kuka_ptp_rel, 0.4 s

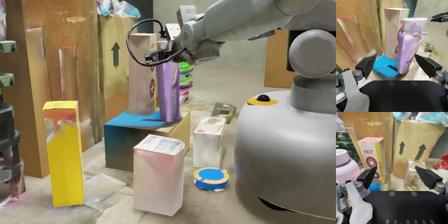R joints -97 72 31 129 13 -14 0, 419 -207 420, 95 16 -27, 17 -99 1, 92. L joints 64 -31 5 -115 -41 2 7, 416 78 377, 62 -70 -35, -75 -66 1, 91. Camera 53 1054 529, 32 -90 -29, -94 -33 0

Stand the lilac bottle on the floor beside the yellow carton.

L: PTP_REL {A1 6.55, A2 -0.98, A3 -0.25, A4 -6.01, A5 5.64, A6 -1.23, A7 -6.13}
L: GRIP(92.2)
